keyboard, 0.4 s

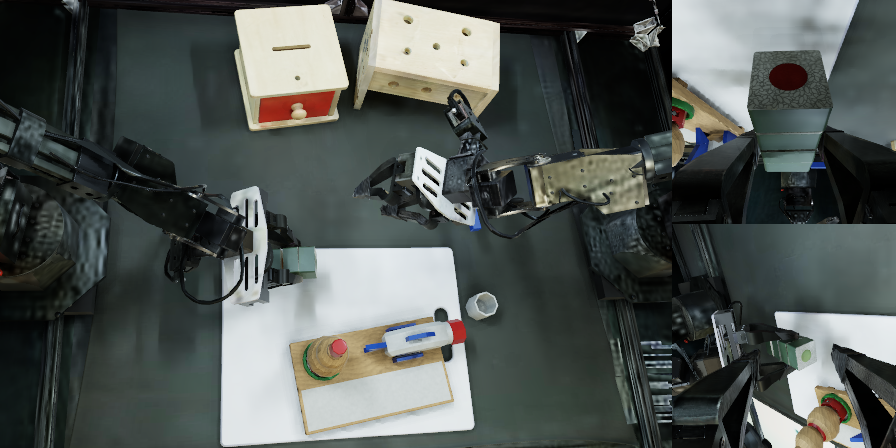R 171 696 280, -66 73 17, 73 68 -10, 55. L 79 794 217, 60 80 0, -6 4 100, 36. Camera 863, 16 93 33, 99 -17 0

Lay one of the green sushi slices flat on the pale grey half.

L> d17 r18 w30 i1 e6 l14 x11
